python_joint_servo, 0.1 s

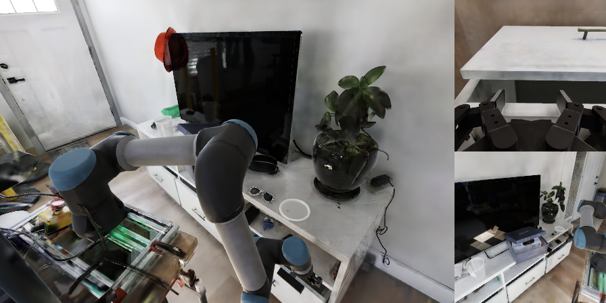R joints -261 -10 86 -177 -71 120, 314 -608 -205, 34 -12 -93, 32 95 0, 68. Camera -222 -631 678, 73 44 -52, 47 -88 -8
arm.servo_j([-4.549, -0.173, 1.506, -3.091, -1.247, 2.092])
arm.gripper.move(0.068)

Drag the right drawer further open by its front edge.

arm.servo_j([-4.538, -0.135, 1.472, -3.085, -1.259, 2.101])
